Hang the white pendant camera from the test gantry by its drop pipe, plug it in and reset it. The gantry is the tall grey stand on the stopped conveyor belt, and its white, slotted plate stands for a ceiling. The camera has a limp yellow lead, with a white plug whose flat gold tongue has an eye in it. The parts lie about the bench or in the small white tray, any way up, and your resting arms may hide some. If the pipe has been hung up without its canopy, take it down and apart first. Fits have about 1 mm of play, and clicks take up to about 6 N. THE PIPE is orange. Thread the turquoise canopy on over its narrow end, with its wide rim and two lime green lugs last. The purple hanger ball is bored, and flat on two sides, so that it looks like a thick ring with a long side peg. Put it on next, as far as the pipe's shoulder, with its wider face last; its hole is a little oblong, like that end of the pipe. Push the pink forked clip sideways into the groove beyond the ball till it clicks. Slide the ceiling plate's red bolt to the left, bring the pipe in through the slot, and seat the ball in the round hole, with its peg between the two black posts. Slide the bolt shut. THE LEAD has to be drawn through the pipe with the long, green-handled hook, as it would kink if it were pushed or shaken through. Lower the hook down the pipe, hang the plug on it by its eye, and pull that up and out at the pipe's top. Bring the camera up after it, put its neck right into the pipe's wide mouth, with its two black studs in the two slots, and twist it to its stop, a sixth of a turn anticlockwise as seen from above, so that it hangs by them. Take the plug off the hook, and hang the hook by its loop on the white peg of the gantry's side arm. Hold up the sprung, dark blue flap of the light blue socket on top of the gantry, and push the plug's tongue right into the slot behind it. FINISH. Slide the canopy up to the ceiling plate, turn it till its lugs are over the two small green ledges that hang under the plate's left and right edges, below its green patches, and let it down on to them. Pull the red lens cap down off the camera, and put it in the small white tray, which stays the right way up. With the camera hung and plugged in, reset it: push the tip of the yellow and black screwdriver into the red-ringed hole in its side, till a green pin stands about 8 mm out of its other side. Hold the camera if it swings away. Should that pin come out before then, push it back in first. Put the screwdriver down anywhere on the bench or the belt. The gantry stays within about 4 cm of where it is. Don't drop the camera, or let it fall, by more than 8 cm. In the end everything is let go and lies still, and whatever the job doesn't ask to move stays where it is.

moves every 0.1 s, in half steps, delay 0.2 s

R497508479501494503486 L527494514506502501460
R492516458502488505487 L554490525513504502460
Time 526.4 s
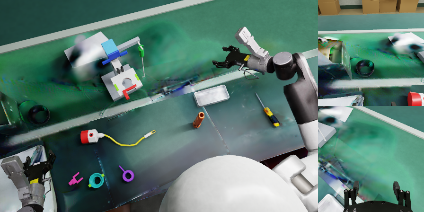C570 R554726384435558549560499580070e623697276 L389723283474556579595501530069e453715175

R493524447501486507491 L571490532515506501464
R494524445499484506500 L570490531513508502484
R496524446500484504500 L570490531513508502494
R495524448502486505500 L570490531514506503500
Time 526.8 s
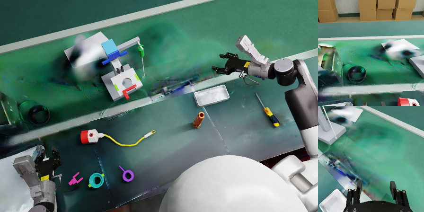C570 R552728376429554544553500585057e625698271 L398720288476549584596500527026e460717176

R495524448501486507500 L570490531515506501500
R494524445499486506500 L571490529513506500500
R495524448499486506500 L571490529513506500500
R493522447501486507500 L571490532513506500500
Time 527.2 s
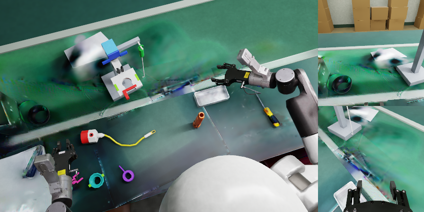C570 R550732366422550536543501590057e626698265 L412717295479539589597500523023e469718176

R495524448502486505500 L570490531513506502500
R496524446502486505500 L570488531514508503500e521496486
R494524445499484506500 L570486531515508501500e513494484
R494526445499484506500 L571488529513506500500
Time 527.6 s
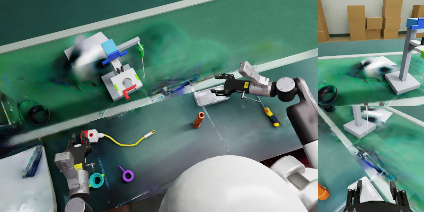C570 R549735355416546529533501594057e626698260 L425715301482530594598499519023e477718175

R493524447501486507500 L571488529513506500500
R492524445499486506500 L570482531513506502500
R492526445499486506500 L565482531511506501500e493500496
R493524447502486505500 L567480532512506499500e486500497
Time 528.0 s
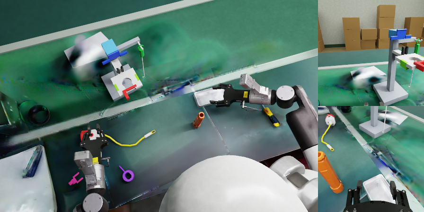C570 R547739345411541519522501598057e626698256 L439711307486519597599499515023e480718174

R493524447500484504500e515482496 L567480532512508504500
R494524445499484506500e519478503 L567476532513506502500
R497524449500486504500 L560478528511506501500
R497516465499492502500 L540484518506504501500e479504505
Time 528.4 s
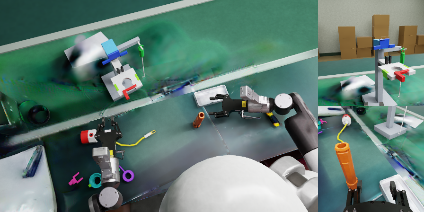C570 R545743334407537510511500599057e627697254 L451707313489511599599499511023e480718174

R496512473499492502500 L530488515504502500500e470504505
R496512473500492504500e512484511 L534488517505504503500
R497512476500494504500e516480513 L532488516506504501500
R500514478500494500500 L525490513
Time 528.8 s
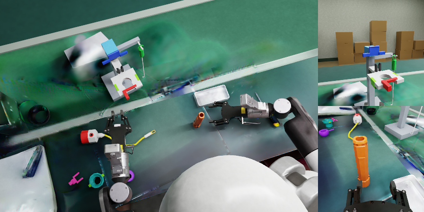C570 R544746327406534504504500600057e629695254 L459703317491505599600500509023e478718176

R498510481500494500500 L520492510503502499500e481502506
R498506486 L516494508e476502503
R499506488500496500500e512484513 L514498507503502504500
R499506488e512482515 L515496505
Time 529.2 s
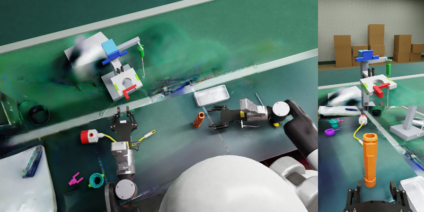C570 R544747324405533500500500600057e630693255 L464701319493503600600499507023e477719178

R500508487500496500500 L513498505
R500506487 L512496506503502499500
R500504491 L511496505e480500504
R501502494e506490510 L505500503e479500503
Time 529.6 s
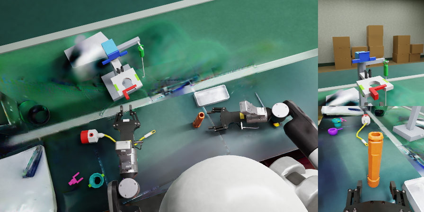C570 R544748322405532499498499600057e632691257 L466700320493501600600500507023e475719178

R500502496e505490512
R500502496
R498502499
hold
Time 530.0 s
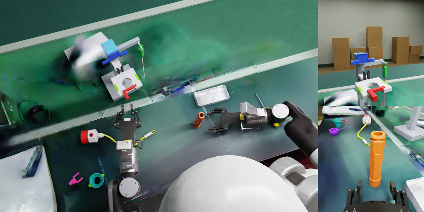C570 R544748321405532498498499600057e633690257 L467700321494500600600500506023e473719179

hold
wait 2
R488502501499498502500 L501500521
R477504502 L501500543
R470506501500496500500 L494498546
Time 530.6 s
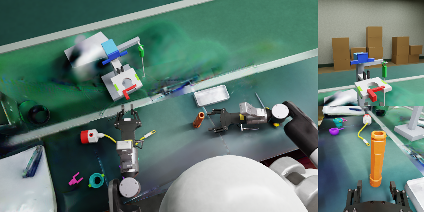C570 R543749321405532498498499600057e632690258 L467700322494500600600500506023e473719180

R470506501 L487496538
R472504502 L478498513e469500513
R478504500 L468498493e464496491
R480504499 L470498485
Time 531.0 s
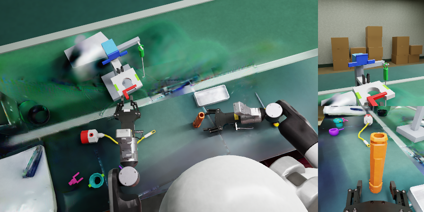C570 R538750321405532496496500600057e631692260 L466700329494500600600499506023e472721187

R487502498 L479496489
R489502499 L482498491
R491504500 L482498491
R491502500 L480498490
